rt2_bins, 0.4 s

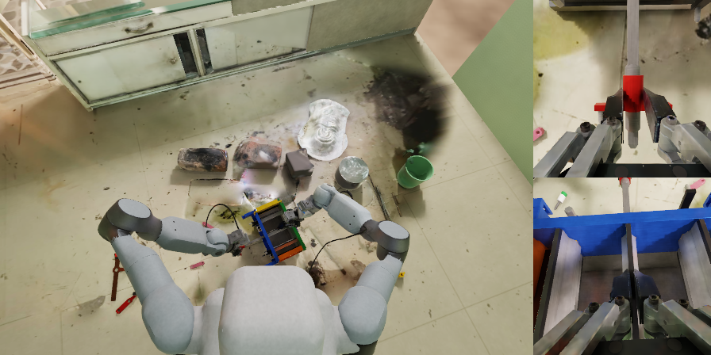R 387 -63 145, -30 63 -71, 91 42 -1, 5. L 305 112 121, 12 -25 -96, -91 -42 -1, 19. Camera 46 15 1509, 41 -2 -91, 0 -100 2

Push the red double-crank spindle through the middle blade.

0 128 128 128 128 128 128 247 134 117 128 128 128 128 242
